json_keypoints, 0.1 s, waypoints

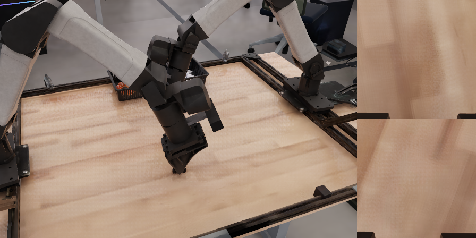R 66 -23 26, -13 36 -92, 94 33 -1, 14. L -165 53 28, -8 -38 -92, -98 20 0, 17. Camera -727 264 595, 77 -29 -57, -35 -94 0
{"right": {"points": [82.3, -65.8, 136.4, 50.0, -28.5, 25.7, 82.4, -17.3, 25.4]}, "left": {"points": [-155.5, 98.4, 138.7, -182.7, 57.1, 27.8, -146.4, 49.6, 27.9]}}

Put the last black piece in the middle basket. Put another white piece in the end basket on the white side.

{"right": {"points": [100.6, -80.7, 224.5, 75.2, -38.5, 114.6, 94.0, -31.7, 114.7]}, "left": {"points": [-111.7, 93.1, 210.6, -131.5, 47.6, 100.9, -111.9, 43.7, 100.8]}}
